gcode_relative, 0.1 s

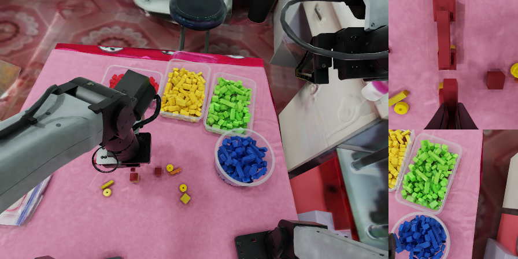R 280 -277 313, 48 -1 -88, -1 -100 0, 98. L 232 93 81, 1 -1 -100, -8 -100 1, 9. Camera 66 12 560, 43 -15 -89, -14 -99 9

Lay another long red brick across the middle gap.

T2 G91 G1 X0.7 Y-0.3 Z0.5 A-0.1 B-0.2 C0.0 S3.0
